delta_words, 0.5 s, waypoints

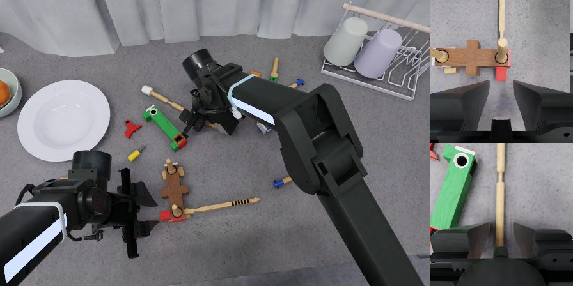R -50 742 387, -32 93 20, 49 -2 87, 35. L -122 686 120, 46 88 8, 19 -1 -98, 33. Camera 756, 1 92 38, 100 -1 0

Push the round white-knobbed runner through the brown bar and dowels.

R right 2 near 4 tipnear 1 close 35 L right 1 tipaway 0 open 1
